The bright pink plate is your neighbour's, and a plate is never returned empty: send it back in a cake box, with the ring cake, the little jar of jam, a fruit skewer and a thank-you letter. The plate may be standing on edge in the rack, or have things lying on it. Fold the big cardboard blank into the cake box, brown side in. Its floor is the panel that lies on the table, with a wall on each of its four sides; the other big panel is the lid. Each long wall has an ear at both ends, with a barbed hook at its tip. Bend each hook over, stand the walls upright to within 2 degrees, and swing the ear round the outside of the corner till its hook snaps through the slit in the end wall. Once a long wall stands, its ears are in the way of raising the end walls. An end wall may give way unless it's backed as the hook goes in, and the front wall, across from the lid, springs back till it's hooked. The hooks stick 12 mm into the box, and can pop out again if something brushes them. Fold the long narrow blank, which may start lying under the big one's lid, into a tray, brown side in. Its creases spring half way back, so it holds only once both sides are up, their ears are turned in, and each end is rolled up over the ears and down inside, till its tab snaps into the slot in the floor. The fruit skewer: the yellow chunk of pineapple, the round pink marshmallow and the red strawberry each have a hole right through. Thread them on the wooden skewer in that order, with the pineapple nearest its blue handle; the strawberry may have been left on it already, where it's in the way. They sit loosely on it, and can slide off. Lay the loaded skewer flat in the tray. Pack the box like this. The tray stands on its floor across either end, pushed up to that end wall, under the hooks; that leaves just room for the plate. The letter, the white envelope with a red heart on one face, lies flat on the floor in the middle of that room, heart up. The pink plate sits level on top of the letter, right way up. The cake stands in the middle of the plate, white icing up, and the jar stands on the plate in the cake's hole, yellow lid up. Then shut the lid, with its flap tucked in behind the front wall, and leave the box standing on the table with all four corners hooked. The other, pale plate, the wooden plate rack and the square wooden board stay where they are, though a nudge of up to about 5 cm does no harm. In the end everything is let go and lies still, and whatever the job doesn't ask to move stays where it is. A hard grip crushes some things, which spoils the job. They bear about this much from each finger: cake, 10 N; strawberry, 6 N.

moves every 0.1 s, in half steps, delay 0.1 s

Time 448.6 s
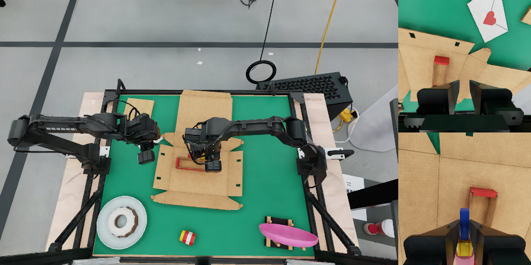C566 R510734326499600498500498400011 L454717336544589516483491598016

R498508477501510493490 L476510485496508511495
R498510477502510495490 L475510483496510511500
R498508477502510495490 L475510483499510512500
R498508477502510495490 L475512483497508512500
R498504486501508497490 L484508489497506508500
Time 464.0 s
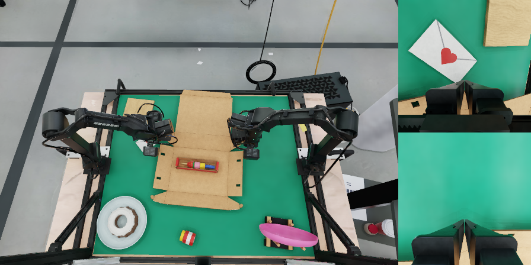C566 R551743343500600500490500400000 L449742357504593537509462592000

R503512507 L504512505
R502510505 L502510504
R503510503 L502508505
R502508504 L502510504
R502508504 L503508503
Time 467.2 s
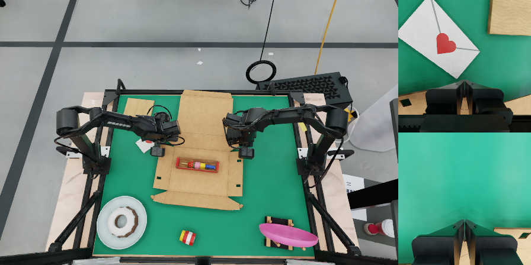C566 R547747345500600500491500400000 L455747358504593537509463592000

R491496500 L508498499
R491498500 L510498498
R489498500 L513496499
R500500500 L500500500
R500500500500500500500 L500500500500500500500
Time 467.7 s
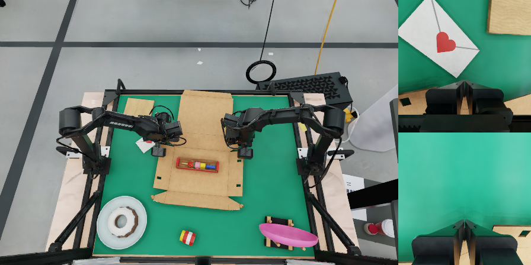C566 R546747345502600500490500400000 L455747358502593538509462592000

hold
R496498502
R496498502
hold
R517484494 L481482497
R541468488 L459466496
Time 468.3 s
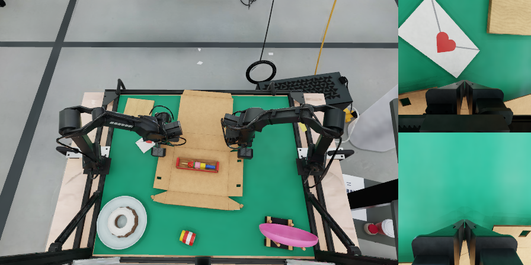C566 R547746345501600500490501400000 L455746358503593537509462592000

R536476482 L462472488498500501500
R523488477495500498500 L476488480496500502500
R511494475 L486494473494500501500
R508496483 L490496483
R503498483496500500500 L492498482496500502500
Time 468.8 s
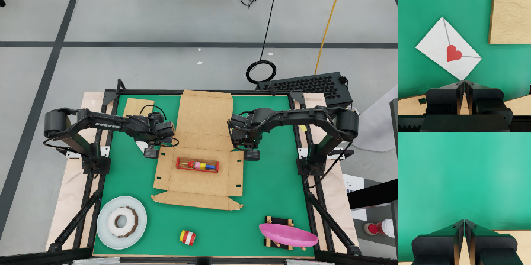C566 R552742340501600498491498400000 L449742353503594534510465593000

R502500475494500501500 L494500476495500502500
R502500471494500501500 L495500469494500501500
R502500471493500499500 L495498469494500501500
R500500471493502499500 L493498470494498501500
R500500471494502501500 L493500470492498501500
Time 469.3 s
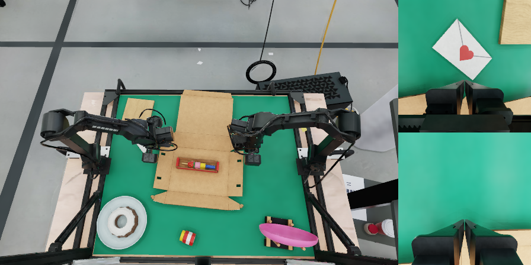C566 R551742334500600493491493401000 L448741346502595530510470595000

R502500471494500501500 L493500470492500501500
R504500479 L495498478
R501500478494500501500 L495500478496500502500
R499500474493500499500 L495500474495498502500
R500500471493500499500 L495500469492500501500
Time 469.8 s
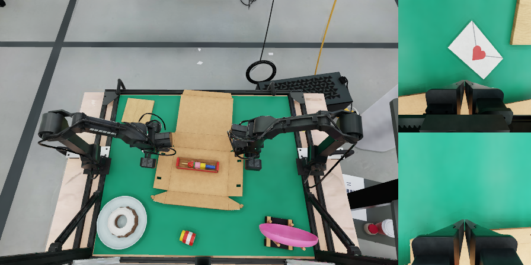C566 R551741327499599488491488401000 L447741340502597526510474596000

R500500471494500501500 L495498469494500501500
R502500471494500501500 L494498472494500501500
R500500471494500501500 L493500470494498501500
R500500471493500499500 L493500470492498501500
R500500476494500501500 L494500476
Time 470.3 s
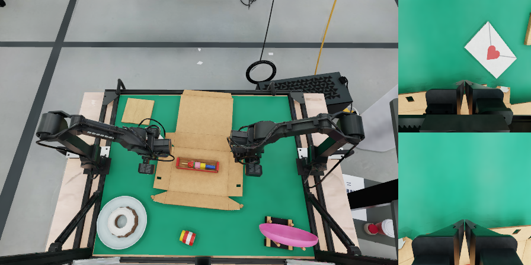C566 R550741320498598483491483402000 L446741332502598519509481598000

R501498478494500501500 L497498477496500500500
R502500475494500501500 L497498473494500501500
R500500471494500501500 L495500469492500501500
R500500471493502499500 L495500469492500501500
R500500471493502499500 L496500471494500501500
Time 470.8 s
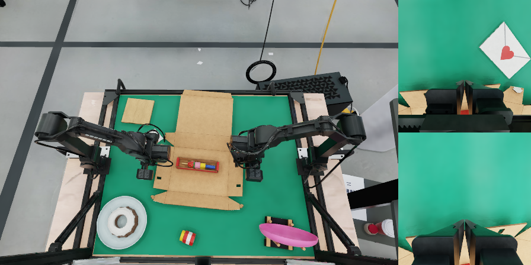C566 R550741314497597477491477403000 L446741325502599514510486599000

R500498471494500501500 L494498472495500502500
R500500471494500501500 L494498472494500501500
R500500476 L497498477
R501500478496500500500 L496500476494500501500
R500500476493500499500 L497500473494500501500
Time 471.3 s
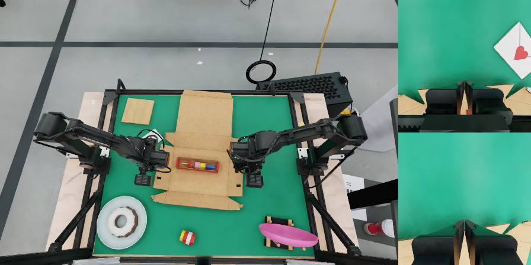C566 R549740307496596473491473404000 L445741319502600509510491599000

R500500471493500499500 L496498471495498502500
R500500471494500501500 L494498472495498502500
R499500472494500501500 L494500472494500501500
R500500471493500499500 L494500472494500501500
R500500471493500499500 L495500469492500501500
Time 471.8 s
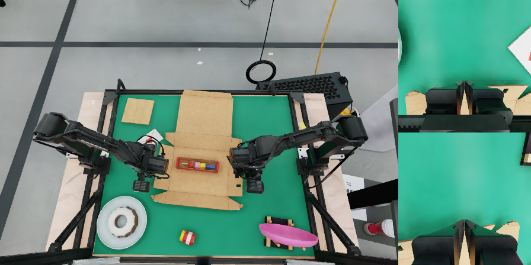C566 R549740300496594467492467406000 L444740311501600504510496599000

R501500478 L497498477494498501500
R501500478 L497498477
R502500475497500499500 L497500473
R500500471 L496498471
R499498472 L496498471
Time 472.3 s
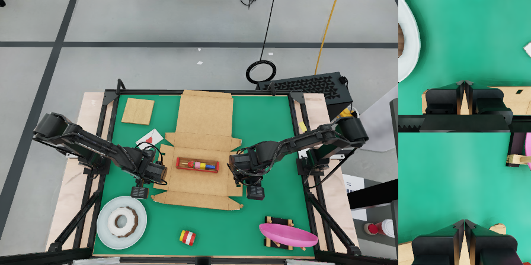C566 R548740294495593464492464407000 L443740304501600500509500600000

R499498472 L496500471
R499500472498502501500 L494500472499500503500
R499500474 L496498471
R500500480 L497500477
R499502478 L497502479
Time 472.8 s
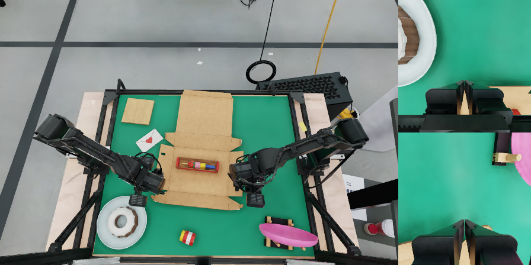C566 R548739287495593463492463408000 L442740297501600500509500600000

R498504475 L497504479
R496504471 L498506475
R497506473 L498506477
R498506477 L499504478
R497504479 L500504480
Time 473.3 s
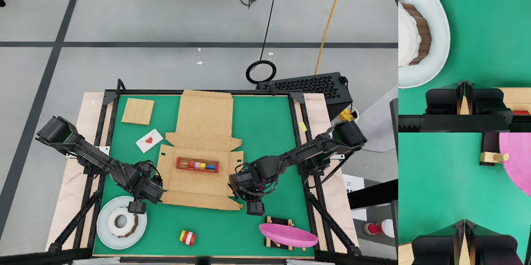C566 R547741280495593463492463408000 L442741292500600500509500600000

R498504481 L499504483
R499502487 L498502490
R499508492 L501506493
R497512493 L503512497
R497514493 L503512497
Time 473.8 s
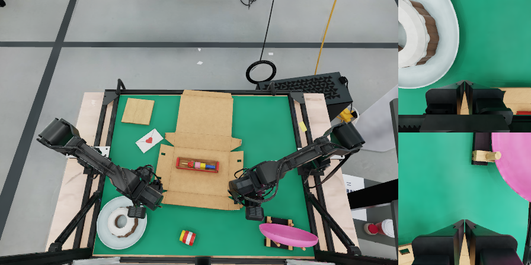C566 R546742276495593463492463407000 L442742289501600500509500600000

R496512495 L503512497
R496510495 L501510497
R498508495 L501510497
R498508496 L501510497
R498508496 L501508497
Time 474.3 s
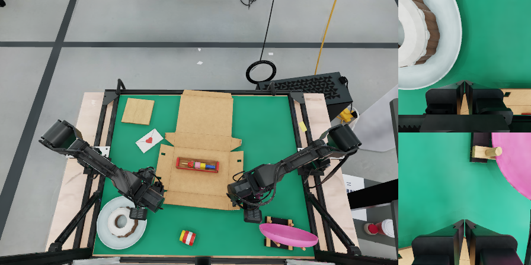C566 R545744275495593463492463407000 L443745287500600500509500600000

R497508497 L499508498
R498508496499500498500 L499508498
R498508496 L500508500
R498508496 L502508499
R499508498 L500508500
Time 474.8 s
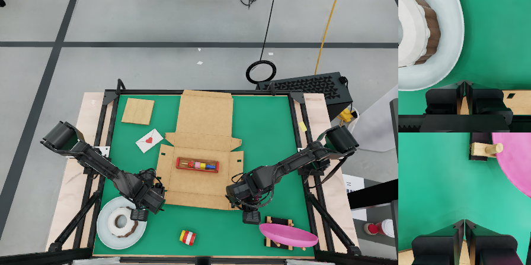C566 R544746274495593463492463408000 L444747287500600500509500600000

R500510500 L500510500
R501510502 L498510501
R503512503 L497510503
R502510504 L499508503
R503506503 L498504501
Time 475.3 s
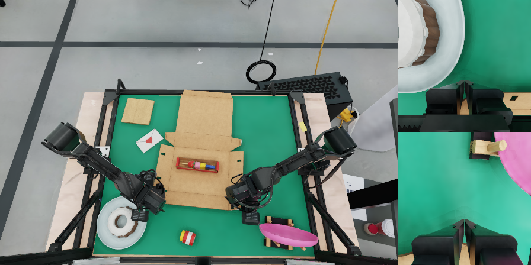C566 R544748274495593463492463408000 L444748286500600500509500600000

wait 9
R500500500 L503500501
R498500501 L509498500
R496498500 L511498500
R496498502 L509500500
R496498500 L510500502
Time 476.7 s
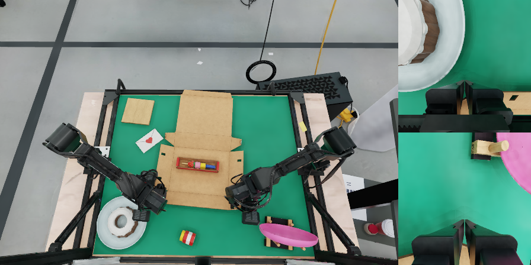C566 R544748274496593463491463408000 L445748287500600500509500600000

L510498502
R496498500 L511498500
L506500499
R495498502 L504500500
R492496501 L506498499
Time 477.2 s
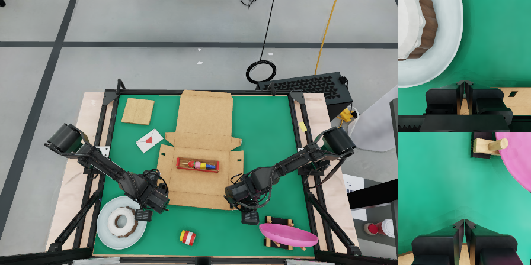C566 R543748274496593463491463408000 L447748287500600500509500600000

R490496502 L509496500
R492498501 L509498500
R494498501 L506500499
R494498501 L506498499
R492498501 L506498499
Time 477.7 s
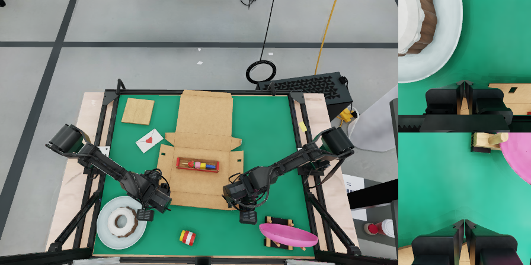C566 R541747274496593463491463408000 L448748287500600500509500600000

R490496502 L509498500
R490496502 L511498500
R491498500 L511498500
R489496500 L511496500
R500500500 L500500500
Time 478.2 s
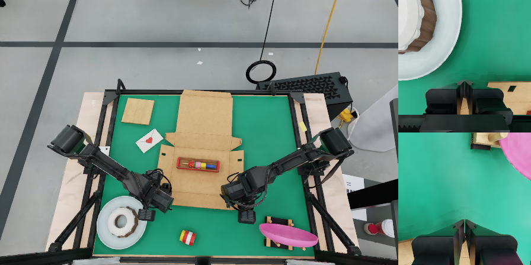C566 R541747274497593463491463408000 L449747287498600500509500600000

R500500500 L500500500
hold
hold
hold
R513480505503490501500 L483476506501508502500
R531464510505480502500 L465454511501514502500
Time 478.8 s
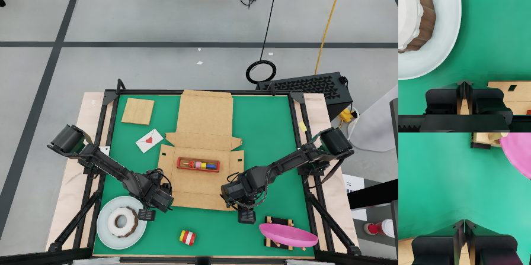C566 R540746275496593463492463407000 L449746287500600500510500600000

R528464514507470506514 L472460521500526500514
R520478515509464505508 L488476527500534500507
R506486517510464507512 L502488530500536500510
R503488521509466505506 L506494528500532500500
R501492517506474504505 L505498522500524500505
